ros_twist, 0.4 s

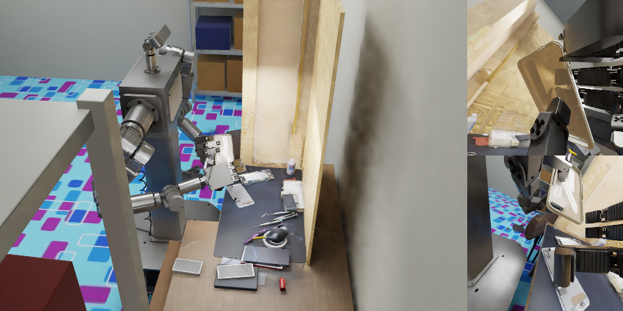R 282 -56 142, -22 87 -45, -96 -10 27, 106, tips -60 -37 150, -93 -156 147, -70 -177 144, -6 -90 64. L 272 11 193, 97 -21 8, -19 -58 79, 0, tips -57 101 105, -54 107 107, -24 110 103, -12 105 31. Camera 494 -1623 1291, -8 82 -56, 99 10 0

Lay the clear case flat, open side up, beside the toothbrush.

right_twist: {linear: {x: -0.003, y: 0.005, z: -0.004}, angular: {x: -0.01, y: -0.02, z: 0.00}}
right_gripper: {position: 0.097}
right_thumb: {thumb_x: 0.000, thumb_y: -0.007, thumb_z: -0.002}
right_index: {index_x: 0.003, index_y: 0.005, index_z: 0.000}
right_middle: {middle_x: 0.006, middle_y: 0.009, middle_z: 0.000}
right_ring: {ring_x: 0.000, ring_y: 0.000, ring_z: 0.000}
left_twist: {linear: {x: 0.000, y: 0.000, z: 0.000}, angular: {x: 0.00, y: 0.00, z: 0.00}}
left_gripper: {position: 0.000}
left_thumb: {thumb_x: 0.000, thumb_y: 0.000, thumb_z: 0.000}
left_index: {index_x: 0.000, index_y: 0.000, index_z: 0.000}
left_middle: {middle_x: 0.000, middle_y: 0.000, middle_z: 0.000}
left_ring: {ring_x: 0.000, ring_y: 0.000, ring_z: 0.000}
